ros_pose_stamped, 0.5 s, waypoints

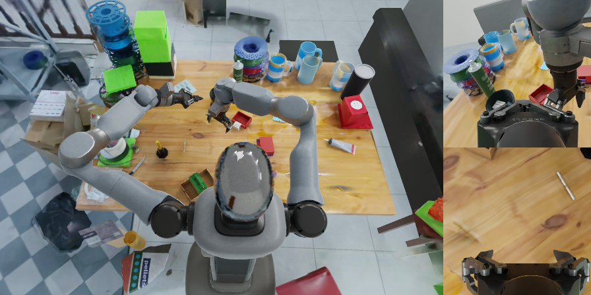R 549 82 94, -1 13 -99, 53 84 10, 103. L 611 156 259, 44 -71 -55, -90 -34 -28, 0. Camera -190 39 1229, 48 2 -88, 2 -100 -1
right_pose: {position: {x: 0.5495, y: 0.0820, z: 0.0942}, orientation: {x: -0.277, y: -0.959, z: -0.060, w: 0.023}}
right_gripper: {position: 0.1031}
left_pose: {position: {x: 0.6109, y: 0.1564, z: 0.2588}, orientation: {x: 0.685, y: -0.554, z: 0.446, w: 0.155}}
left_gripper: {position: 0.0000}

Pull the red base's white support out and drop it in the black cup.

right_pose: {position: {x: 0.6583, y: -0.0519, z: 0.0461}, orientation: {x: -0.279, y: -0.951, z: 0.037, w: -0.124}}
right_gripper: {position: 0.1032}
